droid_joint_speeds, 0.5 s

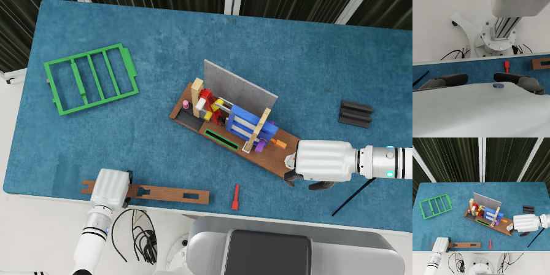R joints 63 -50 -4 -62 -147 89 69, 295 -184 284, -45 12 -88, 9 99 8, 32, tips -9 75 133, -8 129 139, -15 90 84, -33 89 79, -52 94 76. L joints -6 -88 -4 -121 54 72 67, 259 235 48, 0 -21 -98, 100 2 0, 36, tips -7 65 136, -5 122 143, 6 84 87, 23 85 82, 42 91 79. Camera 202 15 1118, 21 2 -98, 10 -99 0

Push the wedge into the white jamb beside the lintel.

[-0.08, 0.12, 0.00, -0.68, -0.06, -0.52, -0.51, 0.64, 0.000, 0.000, 0.000, 0.000, 0.000, 0.000, 0.000, 0.000, 0.000, 0.000, 0.000, 0.000, 0.000, 0.000, 0.000, 0.00, 0.00, 0.00, 0.00, 0.00, 0.00, 0.00, 1.00, 0.000, 0.000, 0.000, 0.000, 0.000, 0.000, 0.000, 0.000, 0.000, 0.000, 0.000, 0.000, 0.000, 0.000, 0.000]
